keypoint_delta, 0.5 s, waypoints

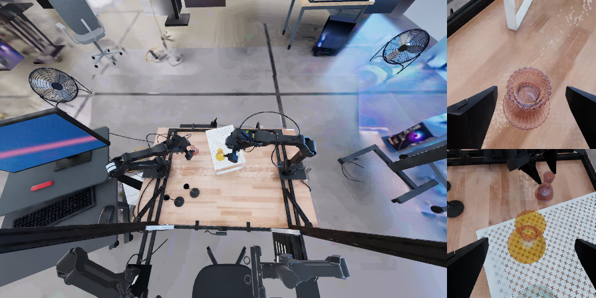R -2 759 374, -71 70 9, 12 0 99, 79. L -261 925 472, 56 72 40, 58 0 -82, 61. Camera 1010, -2 89 45, 100 2 0

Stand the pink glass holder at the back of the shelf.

R500500500499500496500500505 L510511507471500539526501461
